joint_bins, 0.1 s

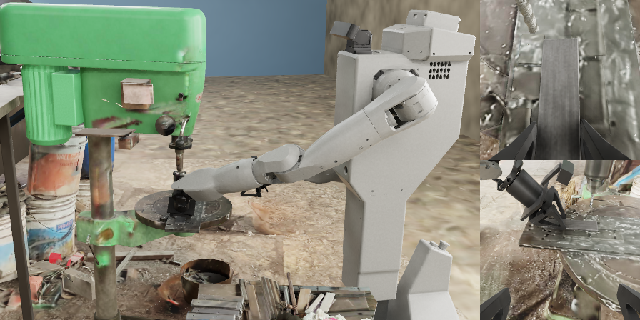R joints 31 -3 -3 126 -4 -27 -1, 441 -253 206, 93 -3 -37, -3 -100 1, 89. L joints 55 -10 -66 -23 4 0 53, 681 -265 104, -1 -67 -74, -98 15 -12, 37. Camera 780 1739 926, -16 -95 -28, -99 16 0

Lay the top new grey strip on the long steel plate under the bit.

128 128 128 128 128 128 128 253 128 128 128 127 128 128 129 138
